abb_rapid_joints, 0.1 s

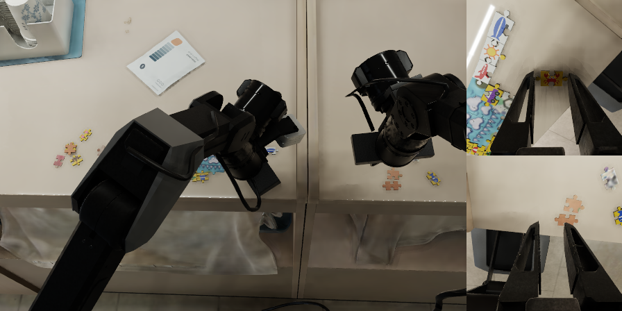R joints 26 138 -97 42 -3 16, 404 -148 72, 20 3 -98, 14 -99 0, 18. L joints -34 152 -108 35 -8 20, 394 44 13, 12 -18 -98, -83 -56 0, 26. Camera 18 -7 862, 44 11 -89, 7 -99 -8
T_ROB_R: MoveAbsJ [25.7,138.0,-96.9,41.6,-3.0,16.3], vmax, fine, tool0;
T_ROB_R: g_MoveTo 18.2;
T_ROB_L: MoveAbsJ [-34.4,152.4,-108.2,35.1,-7.7,20.4], vmax, fine, tool0;
T_ROB_L: g_MoveTo 26.5;

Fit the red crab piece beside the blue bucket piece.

T_ROB_R: g_MoveTo 17.9;
T_ROB_L: MoveAbsJ [-34.4,152.9,-108.5,35.7,-7.7,20.8], vmax, fine, tool0;
T_ROB_L: g_MoveTo 22.4;
